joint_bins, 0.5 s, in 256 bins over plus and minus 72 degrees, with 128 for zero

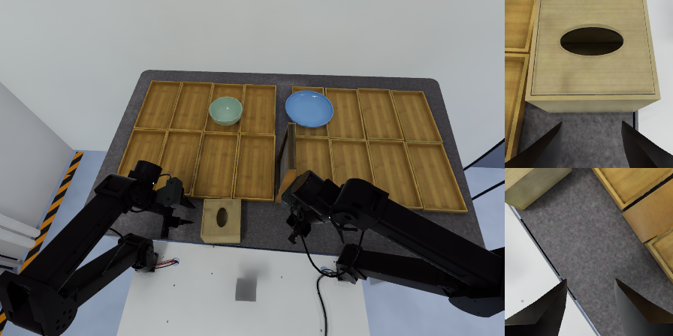R joints 60 54 56 -70 3 5, 106 -135 175, 22 30 -93, 81 -59 0, 37. L joints -14 50 34 -61 36 70, 123 168 103, 3 -61 -79, -100 -4 0, 44. Camera -135 -31 834, 50 3 -86, 4 -100 -1

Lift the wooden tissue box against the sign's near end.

148 153 132 153 124 118 116 128 128 128 128 128 128 128
